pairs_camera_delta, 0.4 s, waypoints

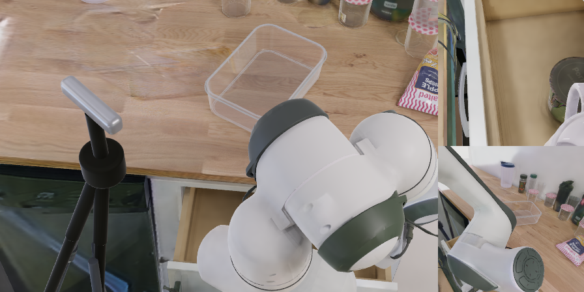R 267 189 1453, -48 46 75, 24 -75 62, 10. Camera 1235, 0 -63 -78

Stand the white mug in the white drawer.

position x=+6 y=+35 z=+46 rotation rx=+0.3 ry=+2.9 rz=+2.6 grip=-10
